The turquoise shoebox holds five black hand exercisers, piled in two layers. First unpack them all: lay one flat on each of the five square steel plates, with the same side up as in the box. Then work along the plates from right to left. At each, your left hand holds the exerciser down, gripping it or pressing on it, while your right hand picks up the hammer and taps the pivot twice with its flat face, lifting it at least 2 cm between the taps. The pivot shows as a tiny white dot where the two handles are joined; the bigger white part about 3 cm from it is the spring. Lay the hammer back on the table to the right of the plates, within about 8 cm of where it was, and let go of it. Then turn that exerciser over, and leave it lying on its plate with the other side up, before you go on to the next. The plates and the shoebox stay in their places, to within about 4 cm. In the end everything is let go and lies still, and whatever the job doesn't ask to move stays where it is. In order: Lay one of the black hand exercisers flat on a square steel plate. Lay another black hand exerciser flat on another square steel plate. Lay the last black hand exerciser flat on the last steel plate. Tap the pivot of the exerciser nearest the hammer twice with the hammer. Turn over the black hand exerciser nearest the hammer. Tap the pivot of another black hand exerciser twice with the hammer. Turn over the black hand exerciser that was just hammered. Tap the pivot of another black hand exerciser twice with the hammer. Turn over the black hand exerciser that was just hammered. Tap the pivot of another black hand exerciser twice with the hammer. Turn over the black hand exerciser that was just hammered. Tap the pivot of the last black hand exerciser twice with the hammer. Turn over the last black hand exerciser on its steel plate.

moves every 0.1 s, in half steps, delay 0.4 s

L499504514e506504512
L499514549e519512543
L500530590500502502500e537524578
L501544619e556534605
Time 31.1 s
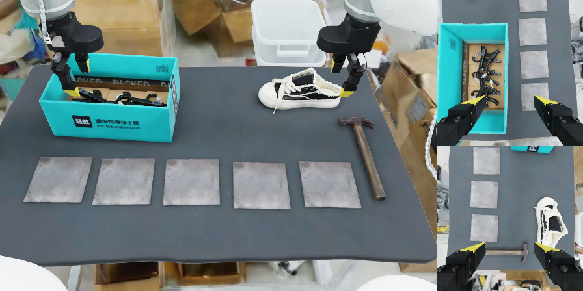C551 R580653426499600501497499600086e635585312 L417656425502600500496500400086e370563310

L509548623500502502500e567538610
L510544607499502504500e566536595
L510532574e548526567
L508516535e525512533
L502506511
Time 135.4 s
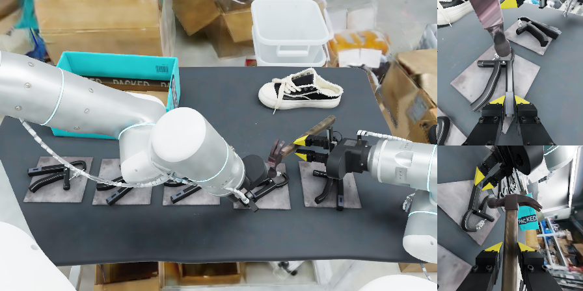C551 R556689406421539548479410538027e643601301 L525710376537590524555500416016e403573349

R502502498
R502464498492502508490
R502424498484500517490
R498410500491498510476
R492424500498496500476
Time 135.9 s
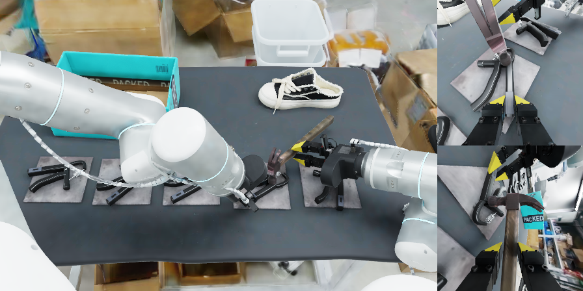C551 R556695406426542552469409529027e645606295 L525710376537590524555500416016e403573349

R490452498500498500476
R496476501
R496496499
hold
hold
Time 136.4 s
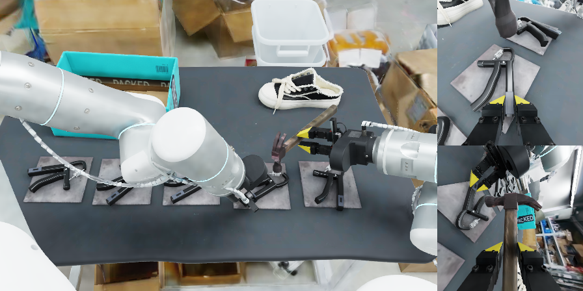C551 R557681406423540549476410536026e643594298 L525710376537590524555500416016e403573349

hold
R506498510498504500490e501500496
R521500534492514500490e501490496
R544496568482528500490e498478498
R561492590471540502490e495462497
R579480604467550503490e493450496
R589478605461560508490e491442494
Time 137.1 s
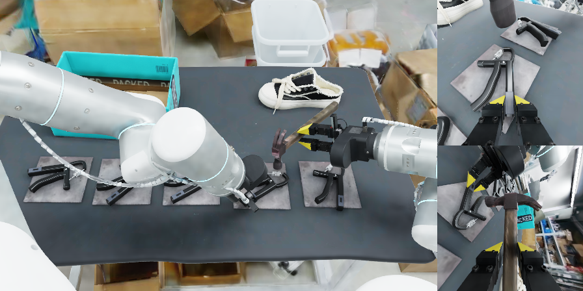C551 R557678408424541551476410538026e643591298 L525710376537590524555500416016e403573349

R591472595456564512490e487438493
R576470571453566518490e485438494
R590478564456566512490e483436492
R550476524453566524490e482436488
R525478508458560523490e479442495
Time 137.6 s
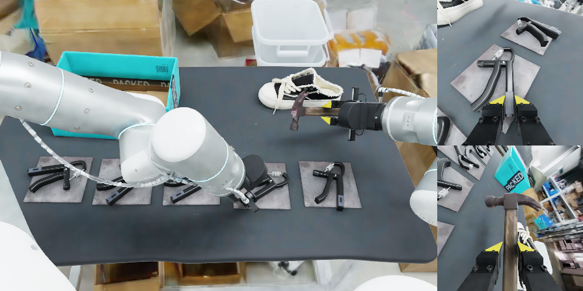C551 R578679431449558563507429570026e642581297 L525710376537590524555500416016e403573349

R519484490458556521490e479444493
R503488476463546518490e481450494
R490488473470538516490e483460494
R485490476477526511490e487470495
R489492485487514505490e493482496
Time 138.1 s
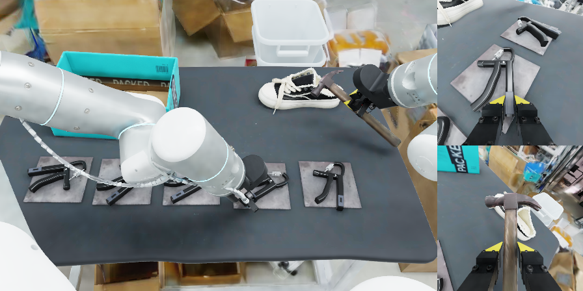C551 R596679439473577558559466573026e638568296 L525710376537590524555500416016e403573349

R495490497496506501490e497490497
R500492500
R504496501
R504498501
R504498501
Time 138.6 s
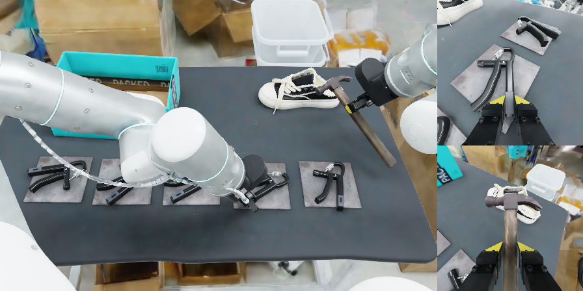C551 R596679432479588543582492556026e634559295 L525710376537590524555500416016e403573349

R504498501
R504498501
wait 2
R515514499495510503490e503508503
R545548492481534510490e508524510
R572586482465558519490e514546518
R579606471458568523490e517558522
R566592472463564520490e515556522
R543560481475544513490e509538516
R519526496489516504490e504518509
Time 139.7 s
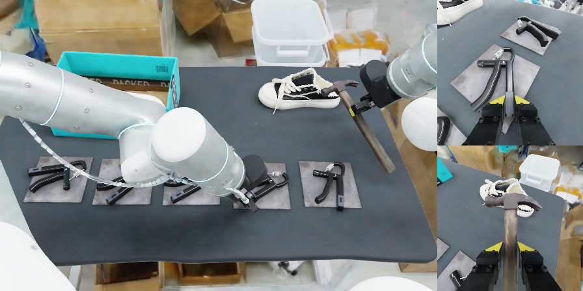C551 R601684430481591537591502541026e635561295 L525710376537590524555500416016e403573349

R503506503
R497502503
R496502501
R496502501
R496502499
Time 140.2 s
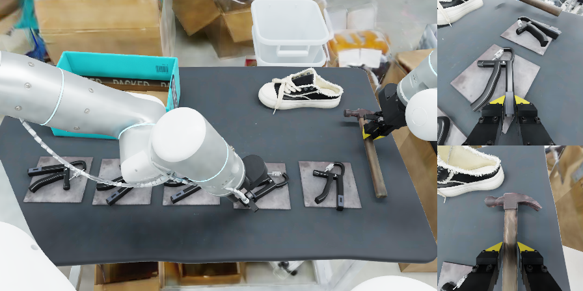C551 R613700425482596522598518502026e638570299 L525710376537590524555500416016e403573349

R496502499
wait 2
R499512504492498498490
R501524506482496498490
R501520513484496496490
R504514519
R504520511
R504520501
R503518495
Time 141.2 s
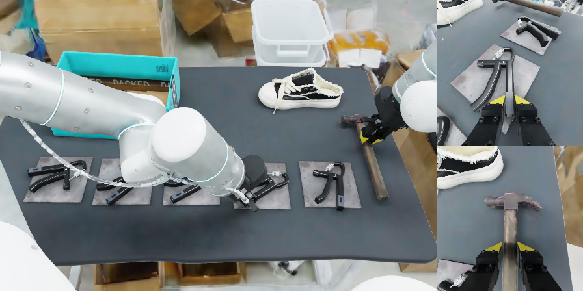C551 R612704423482597515598518502026e637572302 L525710376537590524555500416016e403573349

R504512499
R504508499500500500518
R502504498500500500518
R504502499500500500515
R504502499
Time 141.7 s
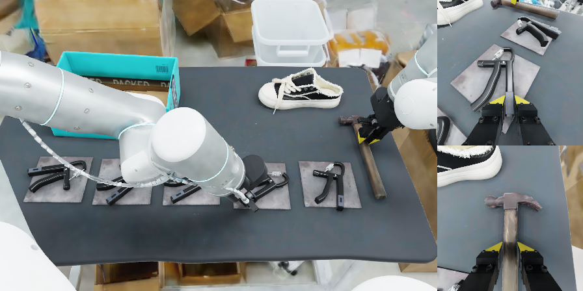C551 R612707426483598513599516503026e636574307 L525710376537590524555500416016e403573349

R504502499
R503502497
R501502496
R500472498 L500476500
R498442498 L500452500
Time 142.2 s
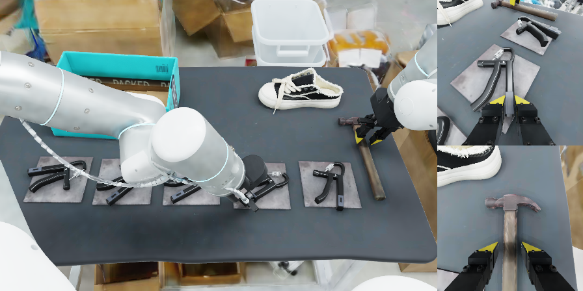C551 R613708426483598513599517503042e636574307 L525710376537590524555500416016e402573348

R487436501500500508525 L506446501491494488490
R474450496500498518525 L508456502482488473490
R467466492499498524514 L493476505478484470490
R470464495499498524500 L479494501477482474490
R472462498499500522500 L482494498475482474490
R474460498499500522500 L486490497475484474490
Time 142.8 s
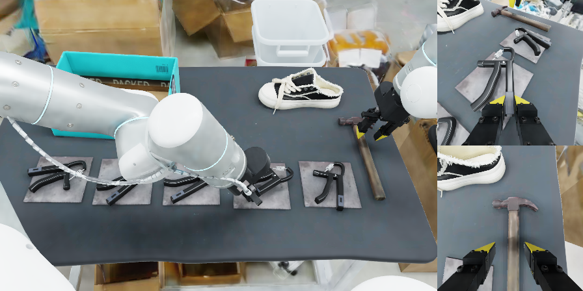C551 R612701424481598511598519503052e636571304 L527703376540589522555496417016e399571346

R472462496499498522500 L487488495473484473490
R474464496499498522500 L489486493474484471490
R472464496499500522500 L491484494474482469490
R473464494499500522500 L491484494476482472490
R475466494499498522500 L493484494476484472490
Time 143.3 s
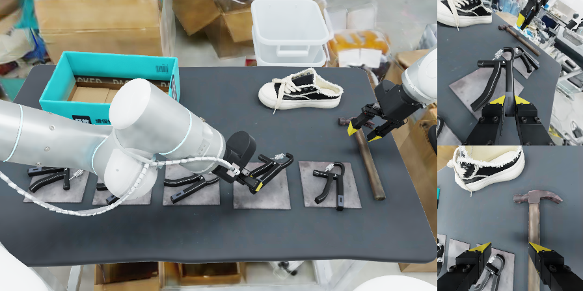C551 R602694420459591506591541504066e640578298 L529694377562578511559463428016e383587338

R475466494499498522500 L497480497476484470490
R475466494499500522500 L496478499474484469490
R475466492499500522500 L495480497476484470490
R475468492499498524500 L496478499476484470490
R475468492497498524500 L498478498476484470490
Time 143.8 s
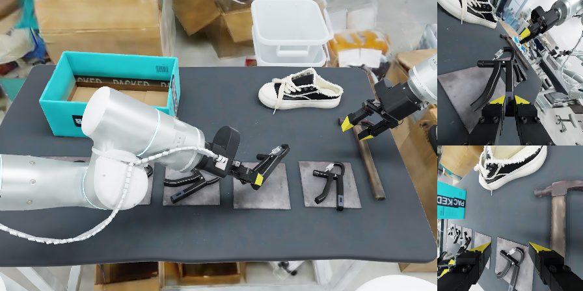C551 R594687416441581502581558505066e642585295 L529688377579561506554435446016e370611324

R477468495497500522500 L498476500476484470490
R475468494499500522500 L498476498477484468490
R471468491499498522500 L498476500477484468490
R476470490497498522500 L498476498474484469490
R475468492497498522500 L498476498476486470490
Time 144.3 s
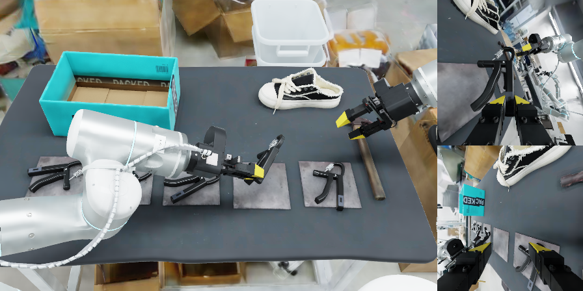C551 R586680412426567498567574504066e644592293 L530682377592540507540414468016e365634308

R475470492497498522500 L500474498477486468490
R471470491497498524500 L500476498477484468490
R471470491499498524500 L500476498476484470490
R484482498499500512500 L499486496486490482490
R497494503 L497496495494496492490
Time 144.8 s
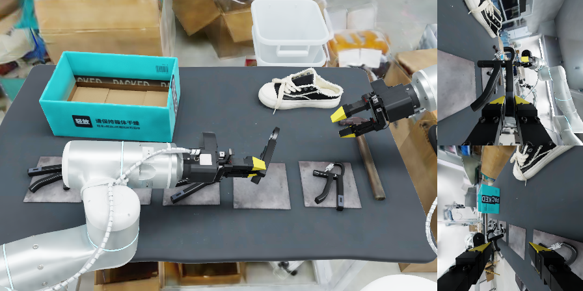C551 R579674409415553495553585503066e644599292 L531675377598518512520403488016e368652293

R503496503 L498498500
hold
L502496498
L502496498
hold
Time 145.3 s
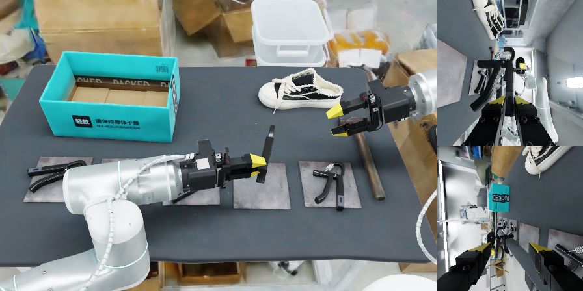C551 R574669407409540493540592502066e644604292 L531671377598502520502400503016e374665280

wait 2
R457516480498498516500e500526498
R365542434493492550500e495578497
R291558390485488575500e487624495
R311552393481488563500e484610498
R404528437489492530500e490554500
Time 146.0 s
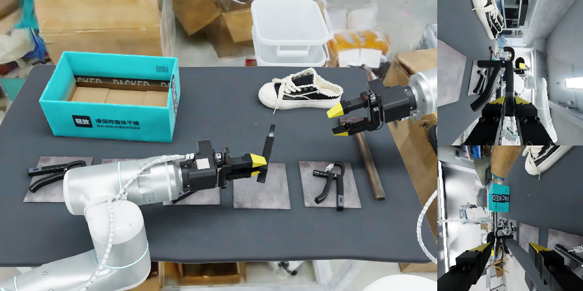C551 R573668407408539493539592502066e644606292 L531671377598502520501400503016e374665280

R479510483497498505500
hold
hold
hold
hold
